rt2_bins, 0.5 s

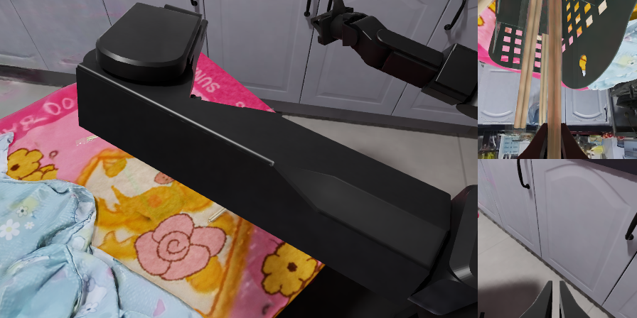R 526 -397 153, 89 -27 -36, -28 -96 0, 5. L 622 143 209, 58 38 -73, -56 83 -1, 9. Camera 114 388 739, 38 -43 -82, -75 -66 0

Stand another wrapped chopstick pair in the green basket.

0 128 128 128 128 128 128 242 129 128 127 128 128 130 189
